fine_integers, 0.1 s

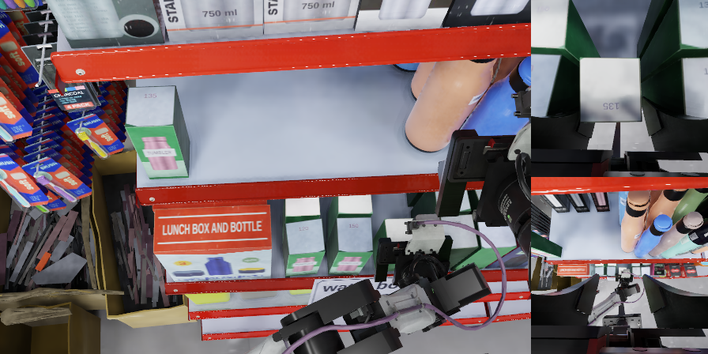R 240 -238 306, 86 -5 -51, -7 -100 -1, 87. L 272 -266 -200, 83 -5 -55, -6 -100 -1, 82. Camera 18 32 884, 38 -4 -93, -11 -99 0
24003,-23816,30563,27028,-938,15441,8669,27150,-26647,-19958,27440,-873,14780,8170

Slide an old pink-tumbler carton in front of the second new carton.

24005,-23822,30568,27022,-921,15439,8700,24888,-26383,-20072,27393,-1067,15012,8262
